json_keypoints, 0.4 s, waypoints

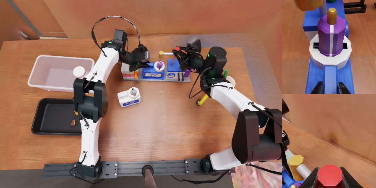R 488 -126 223, 74 65 -18, 66 -75 0, 20. L 484 -2 118, -1 -84 -55, -99 7 -10, 14. Camera 68 36 801, 35 0 -94, -3 -100 -1
{"right": {"points": [399.4, -204.1, 244.4, 475.2, -111.4, 222.8, 501.4, -141.5, 222.8]}, "left": {"points": [485.2, 98.0, 183.5, 467.3, -1.0, 116.0, 500.9, -3.5, 119.3]}}

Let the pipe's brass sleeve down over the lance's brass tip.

{"right": {"points": [401.3, -204.2, 244.6, 478.8, -113.0, 225.0, 501.7, -139.0, 225.3]}, "left": {"points": [506.0, 102.8, 156.2, 488.1, 4.7, 88.6, 508.5, 3.4, 88.2]}}
